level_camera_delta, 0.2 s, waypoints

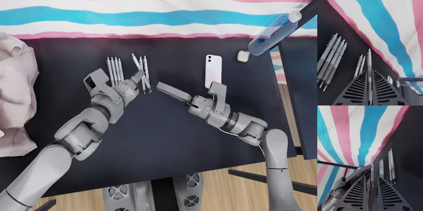R 111 684 208, -89 13 44, 20 97 11, 29. L 35 690 257, 44 58 69, 59 -76 27, 9. Base. Camera 779, 14 97 20, 99 -14 0

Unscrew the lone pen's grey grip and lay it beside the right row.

R500500500499500500501 L496497499502495490491 B499500500
